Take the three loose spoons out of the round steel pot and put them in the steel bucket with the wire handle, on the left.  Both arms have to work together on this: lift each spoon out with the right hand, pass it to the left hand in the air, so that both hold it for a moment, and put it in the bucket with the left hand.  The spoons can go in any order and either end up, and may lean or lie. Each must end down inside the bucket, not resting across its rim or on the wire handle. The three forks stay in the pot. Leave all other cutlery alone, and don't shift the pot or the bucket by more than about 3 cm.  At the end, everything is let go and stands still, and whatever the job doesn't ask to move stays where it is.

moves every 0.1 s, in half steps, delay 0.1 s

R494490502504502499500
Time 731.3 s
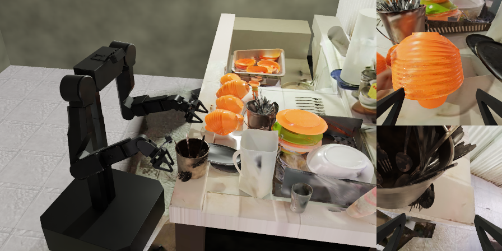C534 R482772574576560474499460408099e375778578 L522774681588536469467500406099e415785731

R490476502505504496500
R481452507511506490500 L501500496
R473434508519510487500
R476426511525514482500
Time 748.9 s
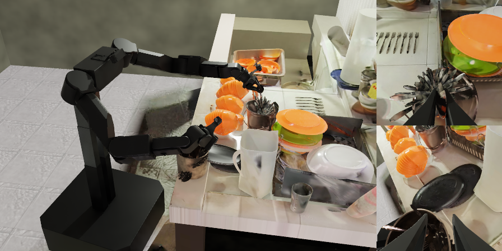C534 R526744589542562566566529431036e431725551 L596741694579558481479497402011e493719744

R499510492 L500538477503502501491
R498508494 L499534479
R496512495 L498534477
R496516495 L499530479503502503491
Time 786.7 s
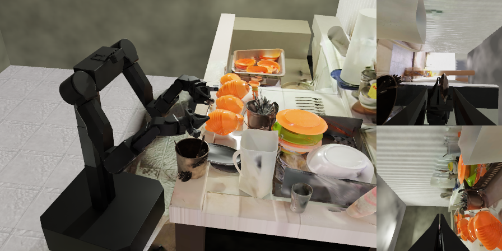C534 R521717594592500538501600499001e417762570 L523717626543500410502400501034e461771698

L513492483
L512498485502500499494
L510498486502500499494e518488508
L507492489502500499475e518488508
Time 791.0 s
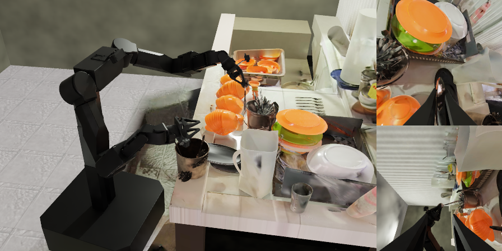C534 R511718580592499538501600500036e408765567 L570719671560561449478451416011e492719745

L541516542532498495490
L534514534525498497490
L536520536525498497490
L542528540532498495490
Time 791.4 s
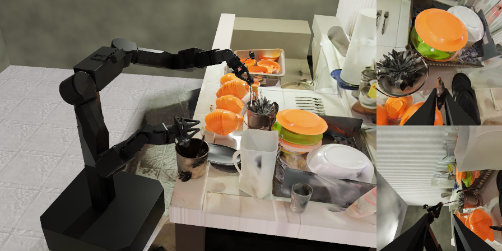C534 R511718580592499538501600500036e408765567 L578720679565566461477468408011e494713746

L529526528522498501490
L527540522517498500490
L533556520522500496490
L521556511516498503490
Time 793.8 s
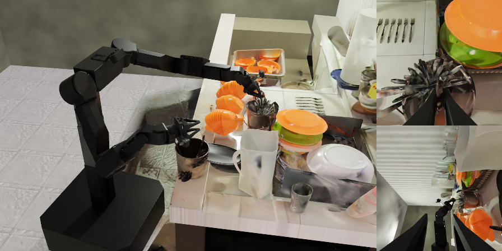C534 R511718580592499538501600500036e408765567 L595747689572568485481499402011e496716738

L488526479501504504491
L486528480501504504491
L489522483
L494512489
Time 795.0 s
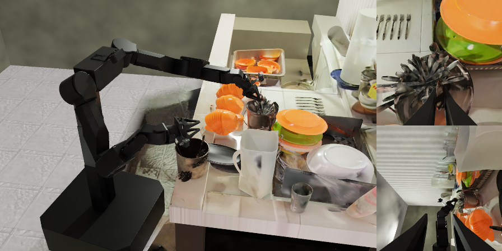C534 R511718580592499538501600500036e408765567 L594751687570569485479499402011e496718737

hold
L508516499
L516532496
L516552498
L516558503
L512556510502496506491
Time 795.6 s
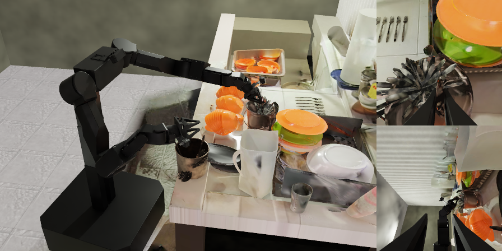C534 R511718580592499538501600500036e408765567 L597754684572568483478499403011e497718733

L507552514502496506491
L503538514
L500530513
L501520508501498504525
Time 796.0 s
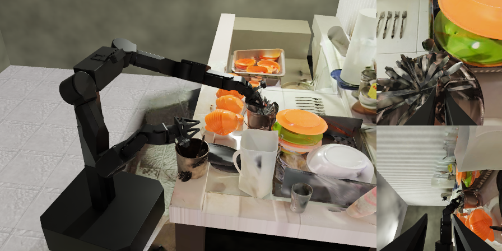C534 R511718580592499538501600500036e408765567 L598760685571568484479500402011e497720730

L499516504501498502525
L499510504503498501520
L499510504
L499510503
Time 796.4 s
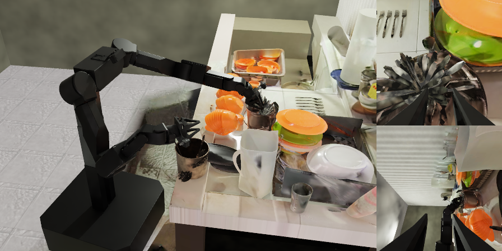C534 R511718580592499538501600500036e408765567 L598761685571569484479500402033e497720730

L499508503
L499506504
L496496506501500502507
L493484505500500500507
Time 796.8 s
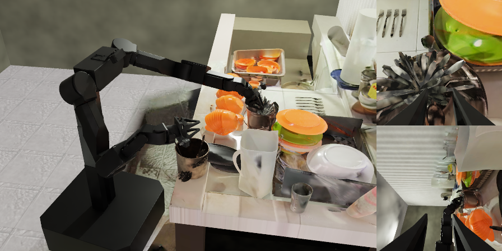C534 R511718580592499538501600500036e408765567 L598762685570569485479500402035e497720730

L489456506
L484432502
L481404511
L478388510
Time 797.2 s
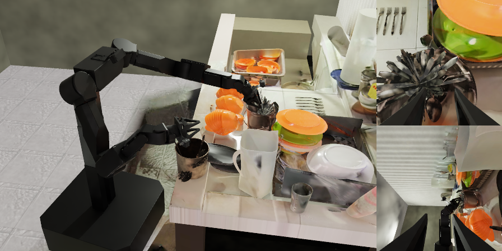C534 R511718580592499538501600500036e408765567 L594757685568572485479500402039e497719733

L484378502497504492500
L487384498497504491500
L492418503499502492500e497488516
L494444507e498496511
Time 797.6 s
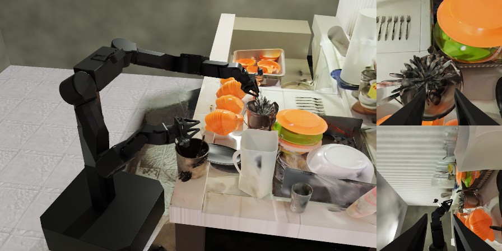C534 R511718580592499538501600500036e408765567 L590740686569571485478500402039e496714739

L496466501495500498500
L497480499
L501486504
L501486504
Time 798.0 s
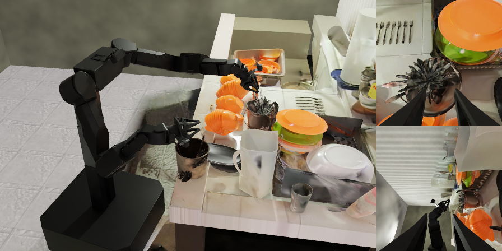C534 R511718580592499538501600500036e408765567 L590736686569570485478501402039e496714740

L500488506
L500488506
L502492506
L501494504
L501494502
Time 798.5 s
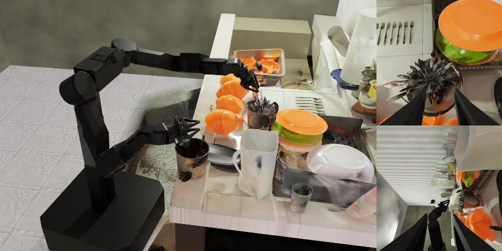C534 R511718580592499538501600500036e408765567 L590735686570570485478501402039e496714740

L500494500
L502494499
hold
hold
hold
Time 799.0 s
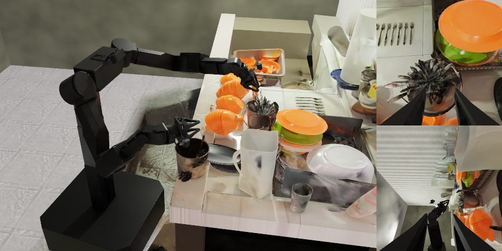C534 R511718580592499538501600500036e408765567 L590734686570570485478501402039e496713740

hold
hold
hold
hold
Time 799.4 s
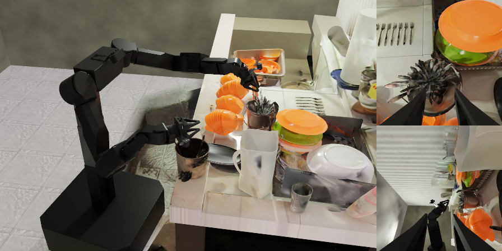C534 R511718580592499538501600500036e408765567 L590734686570570485478501402039e496713740

hold
hold
hold
hold
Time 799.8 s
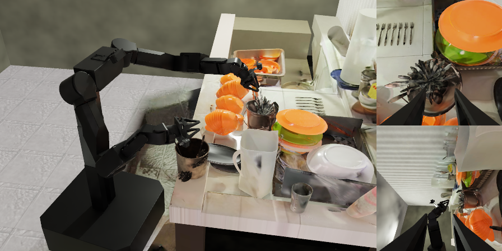C534 R511718580592499538501600500036e408765567 L590734686570570485478501402039e496713740

hold
hold
hold
hold
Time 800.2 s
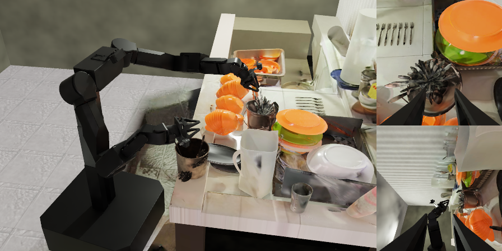C534 R511718580592499538501600500036e408765567 L590734686570570485478501402039e496713740

done
